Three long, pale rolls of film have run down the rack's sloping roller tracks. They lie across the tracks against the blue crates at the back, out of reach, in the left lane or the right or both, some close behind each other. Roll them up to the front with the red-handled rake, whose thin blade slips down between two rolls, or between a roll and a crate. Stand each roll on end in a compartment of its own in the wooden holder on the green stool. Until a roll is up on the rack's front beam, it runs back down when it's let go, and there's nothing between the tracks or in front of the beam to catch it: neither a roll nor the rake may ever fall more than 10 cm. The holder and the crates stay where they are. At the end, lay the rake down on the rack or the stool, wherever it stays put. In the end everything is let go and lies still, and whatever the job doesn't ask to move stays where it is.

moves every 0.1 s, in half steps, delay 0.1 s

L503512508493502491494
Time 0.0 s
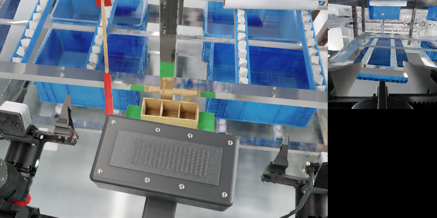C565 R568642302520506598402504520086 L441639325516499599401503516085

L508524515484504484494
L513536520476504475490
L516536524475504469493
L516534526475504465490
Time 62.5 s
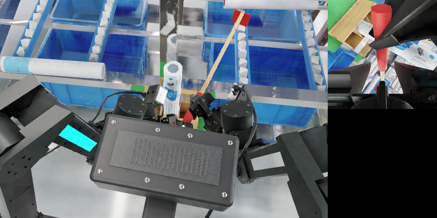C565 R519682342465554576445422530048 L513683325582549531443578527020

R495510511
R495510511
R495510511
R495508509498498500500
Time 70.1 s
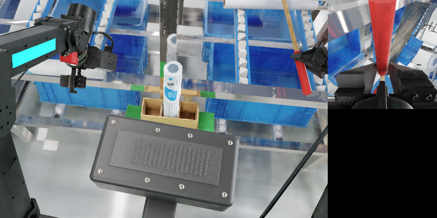C565 R587686376432556548440420508020 L439684370478592533507468595069

L495514507498502500500
L495512505
L498508502
L500506500
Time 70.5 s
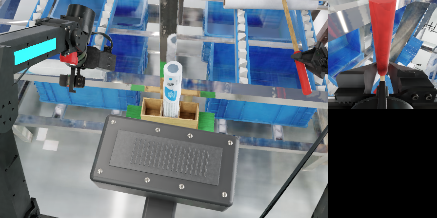C565 R587686376432556548440420508020 L438686371477592533508468594069

L502504500
L502504500
L502504498
L501504496
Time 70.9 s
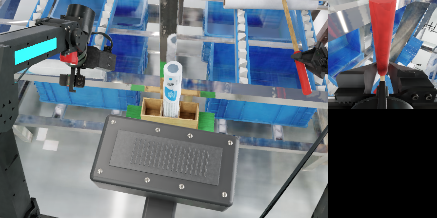C565 R587686376432556548440420508020 L438686372477592533508468594069

L500504498
L500504498
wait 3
L497516505
L494532511
L490542516
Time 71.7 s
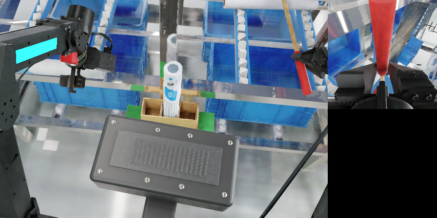C565 R587686376432556548440420508020 L438690372477592531507469595069

L490542518500500502500
L490534518
L492528515
L494516511502500500460
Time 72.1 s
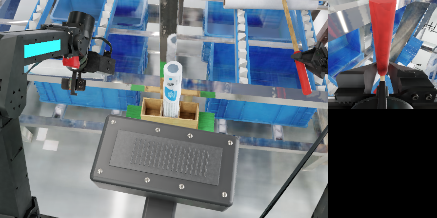C565 R587686376432556548440420508020 L436697374477592531507470595069

L497506507502500500460
L501500504502500500460
L502500502502502500460
L502498502502502500460
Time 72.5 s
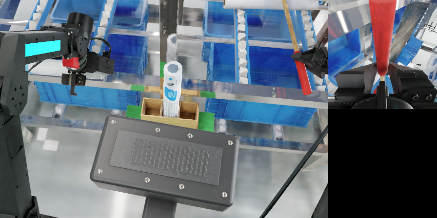C565 R587686376432556548440420508020 L435698375477592531506470595043

L502500502500500500460
L500472500
L500444500
L507418493505500495490
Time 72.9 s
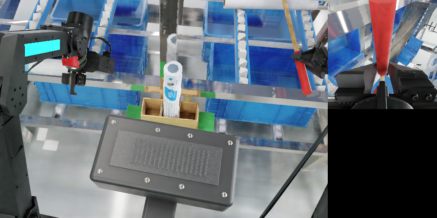C565 R587686376432556548440420508020 L436694374478593530506471595043

L518412487510500488490
L534426473513498476490
L550440467514498468490
L558450465515496462490
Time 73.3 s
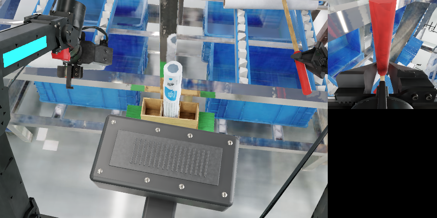C565 R587686376432556548440420508020 L441680370490593537502463593043

L559454473516496459490
L559454477514496458490
L560452479512494456490
L560452481510494456490
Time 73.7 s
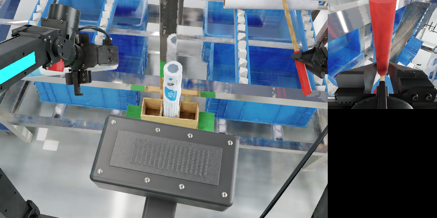C565 R587686376432556548440420508020 L452672364514589543489458590043

L558452482510494456490
L558450484508496454490
L557448486507496452490
L557450488505496453490
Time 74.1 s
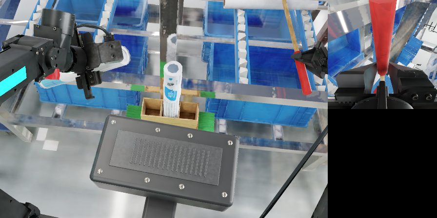C565 R587686376432556548440420508020 L462665359536581547475460588043

L557450488503496453490
L555450488501498453490
L553450488501498453490
L553452490501500453490
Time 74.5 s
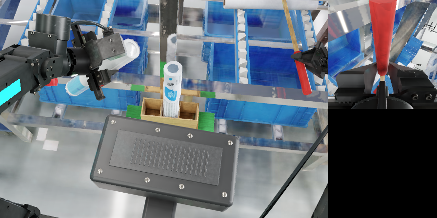C565 R587686376432556548440420508020 L471658356556568547463469588043

L553452492501500453490
L551454493501500451490
L549456493499500452490
L548462497499502452490
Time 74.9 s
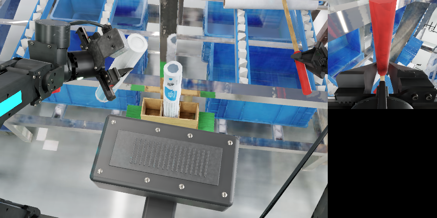C565 R587686376432556548440420508020 L480653354572551546456483588043

L548468499499504452490
L545488504498504456490
L543498506496504460490
L527494506500502474490
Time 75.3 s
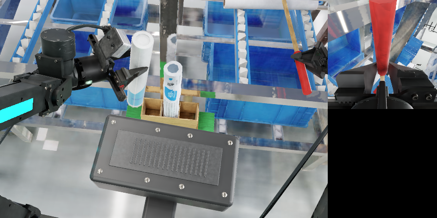C565 R587686376432556548440420508020 L488654354584533543455499589043

L515496506504502485490
L507504507507500493490
L505514505503500495490
L505508505
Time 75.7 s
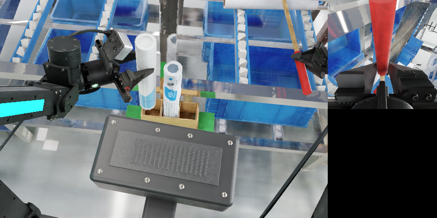C565 R587686376432556548440420508020 L489657354586528543455502589043

L505502505505500495490
L507502503505502495490
L507502503503502495490
L504502501
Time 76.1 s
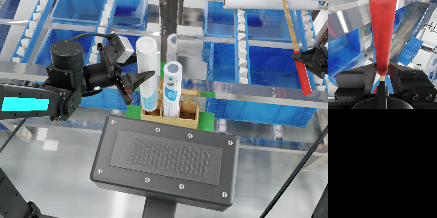C565 R587686376432556548440420508020 L490661355586527542455503589043

L504500501
L504496501
L504490501
L502490502
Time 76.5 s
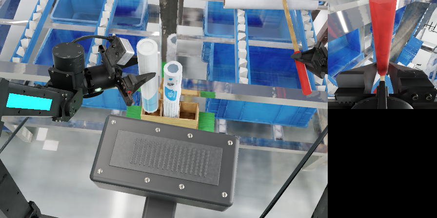C565 R587686376432556548440420508020 L490662355587527542455503589043

L502490502
L502490502
L502490502
L502492502
L502494500
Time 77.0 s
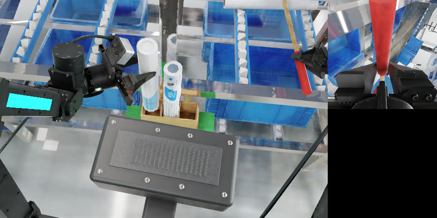C565 R587686376432556548440420508020 L490661355587526542456502590043

L500496500
hold
hold
hold
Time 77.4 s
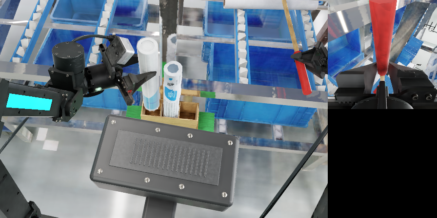C565 R587686376432556548440420508020 L490661355587526542456502590043

L498508500
L498520498498500498490
L498526498
L498522500
L498516502
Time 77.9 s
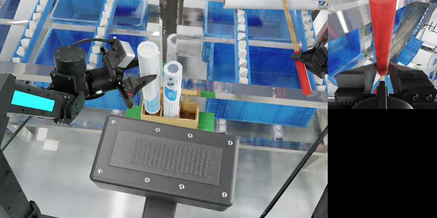C565 R587686376432556548440420508020 L491664354587525542456503590043

L498516500
L498518500
L498518500
L498514500
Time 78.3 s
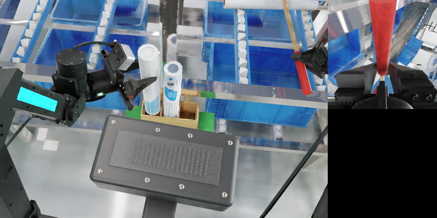C565 R587686376432556548440420508020 L491667355587525542456503590043

L498508500
L500504500
L500504500
L498504500
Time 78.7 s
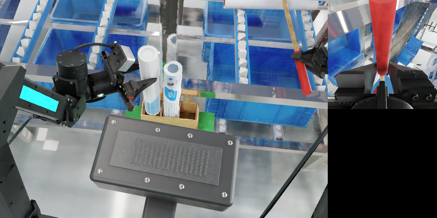C565 R587686376432556548440420508020 L491667355587525542456503590043

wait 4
L500520500
L500538500
L500548500
L500548500
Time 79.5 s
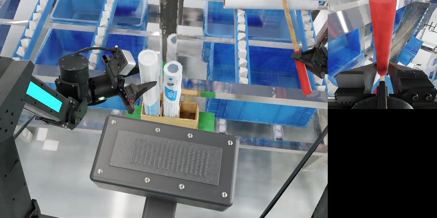C565 R587686376432556548440420508020 L490674355587526542456504590043

L500540500
L500534500
L500518500502500500514
L500504502502500500513
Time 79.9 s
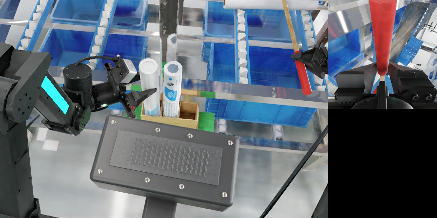C565 R587686376432556548440420508020 L490681354587525542456503590043

L500500502500498500511
L500504500
L500506498
L498506498
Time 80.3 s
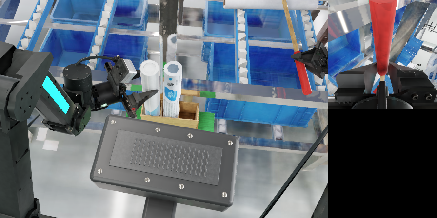C565 R587686376432556548440420508020 L490680355587524542456502590054

L498506500
L474496488
L448488475
R500506502 L435480467
